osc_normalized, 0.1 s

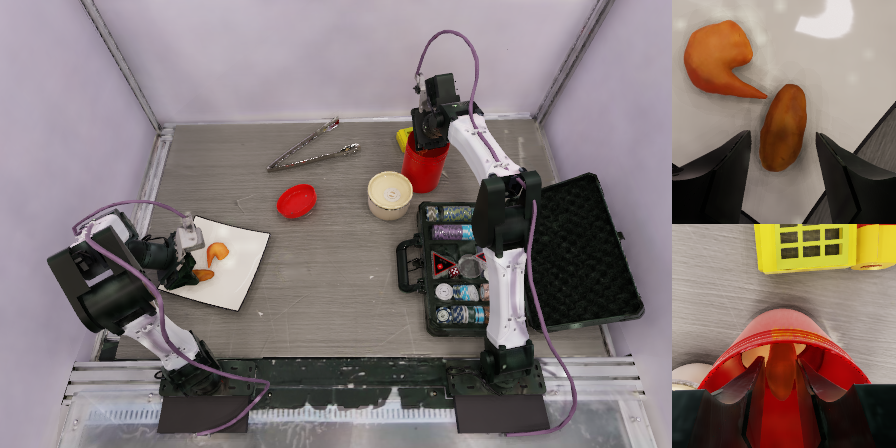R 560 -198 118, 59 11 -80, 19 -98 0, 22. L 242 368 52, 21 -64 -74, -94 -35 4, 47. Camera -167 5 971, 50 2 -87, 0 -100 -3

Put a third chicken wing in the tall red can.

[0.000, 0.000, 0.000, 0.000, 0.000, 0.000, 1.00, -0.001, -0.002, -0.007, 0.004, 0.002, 0.002, -0.09]
